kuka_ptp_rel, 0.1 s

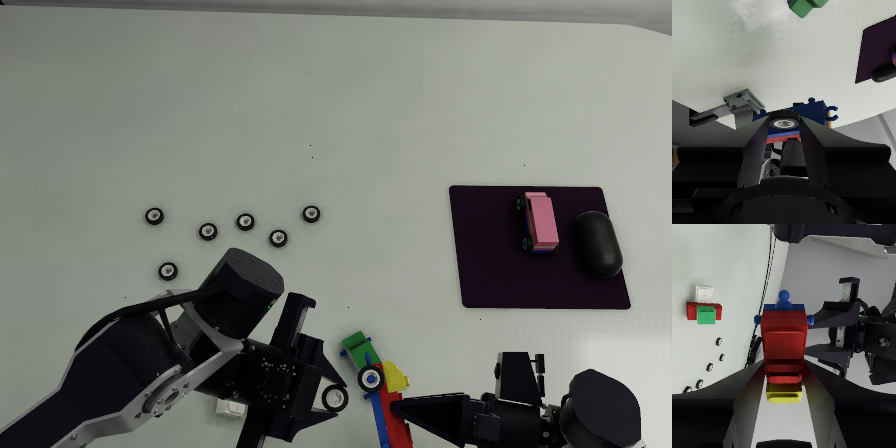R joints 26 56 11 37 -55 67, 160 -51 211, 14 99 -9, -25 12 96, 31. L joints -43 73 65 -51 30 59, 162 22 230, -1 -67 -74, 94 -26 22, 27. Camera 23 16 885, 46 2 -89, 5 -100 1

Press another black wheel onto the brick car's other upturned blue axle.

R: GRIP(16.6)
L: PTP_REL {A1 -2.51, A2 0.06, A3 -0.14, A4 1.27, A5 -0.98, A6 -1.36}
L: GRIP(13.8)
